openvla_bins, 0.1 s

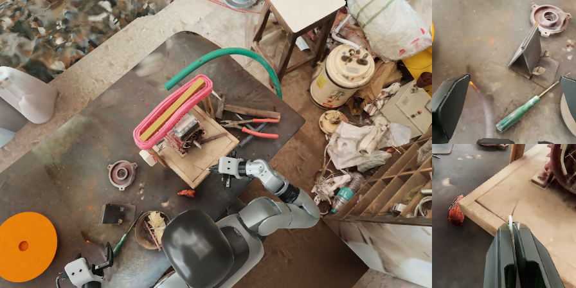R -12 85 929, -87 5 49, 8 -96 25, 2. L -359 315 818, -27 -59 76, 93 -36 5, 82. Camera 1008, -1 -25 -97

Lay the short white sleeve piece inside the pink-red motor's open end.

129 124 129 128 128 130 0 128 128 128 128 128 128 255
